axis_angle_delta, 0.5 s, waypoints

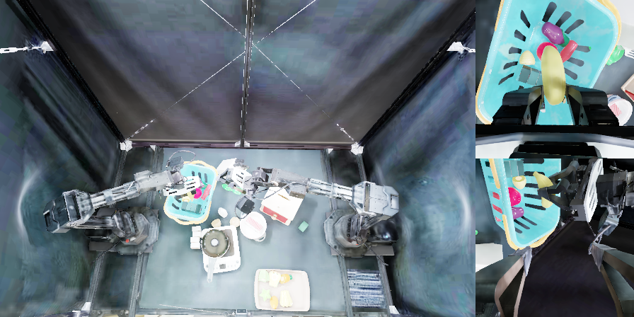R 123 73 297, 14 77 -62, 10 61 78, 61. L 129 216 158, 13 -20 -97, 21 -95 22, 25. Camera -231 37 1233, 44 -1 -90, 1 -100 2

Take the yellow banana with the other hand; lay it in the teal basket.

right position: 0.0 0.1 0.0; rotation: -0.09 -0.03 1.00 0.4; gripper: 6.2
left position: 0.2 1.4 -8.6; rotation: 0.81 0.46 0.36 15.3; gripper: 0.0
